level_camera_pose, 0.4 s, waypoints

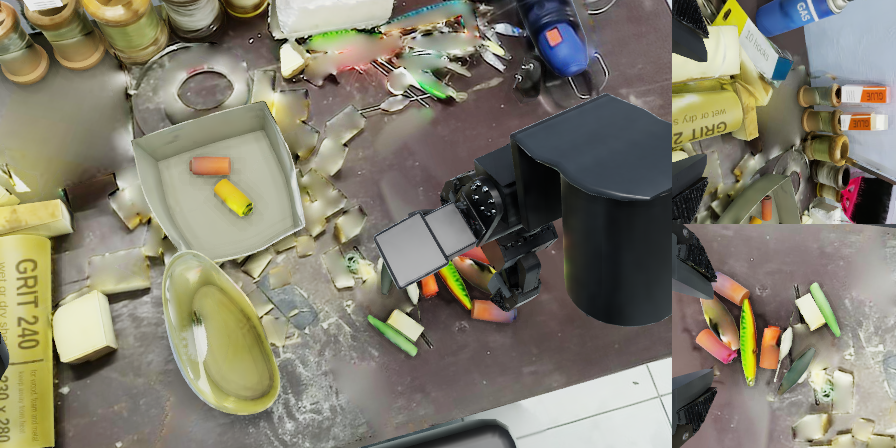R 154 698 187, 0 100 -1, -44 1 90, 66. L -376 623 112, 0 57 82, 100 0 0, 82. Camera 767, 0 95 31, 100 0 0
R539675297500600499456501590066 L406656278500557582600500500082

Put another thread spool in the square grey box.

R531674297500600500456500590066
